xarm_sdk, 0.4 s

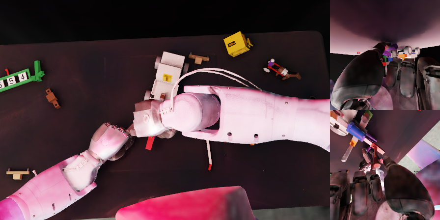R 349 50 159, 3 0 -100, -38 -92 -2, 15, tips -48 -77 196, -45 -100 197, -28 -75 101, -8 -76 93, 11 -84 84. L 373 107 18, 35 -49 -80, 80 -29 53, 13, tips -44 85 192, -44 106 191, -28 79 97, -7 80 91, 12 87 82. Camera 240 24 946, 20 -2 -98, -11 -99 0
right.set_servo_cartesian([348.6, 50.0, 158.8, -179.1, -1.8, -22.4])
right.set_gripper_position(138)
right.move_thumb(-48.4, -76.7, 196.5)
right.move_index(-45.3, -99.9, 196.5)
right.move_middle(-28.2, -74.6, 100.9)
right.move_ring(-8.3, -75.7, 92.6)
right.move_little(11.3, -83.9, 83.7)
left.set_servo_cartesian([373.1, 107.1, 18.1, 146.6, 17.0, 59.1])
left.set_gripper_position(111)
left.move_thumb(-44.2, 84.5, 191.9)
left.move_index(-43.7, 105.5, 191.0)
left.move_middle(-27.7, 78.8, 96.6)
left.move_ring(-6.9, 80.2, 90.7)
left.move_little(12.4, 86.7, 82.2)

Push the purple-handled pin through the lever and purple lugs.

right.set_servo_cartesian([348.4, 50.0, 152.5, -179.1, -1.9, -22.4])
right.set_gripper_position(0)
right.move_thumb(-48.5, -76.5, 196.5)
right.move_index(-45.2, -99.8, 196.5)
left.set_servo_cartesian([373.0, 107.4, 17.9, 146.7, 17.0, 59.1])
left.set_gripper_position(0)
left.move_middle(-27.8, 78.9, 96.4)
left.move_ring(-6.9, 80.1, 90.8)
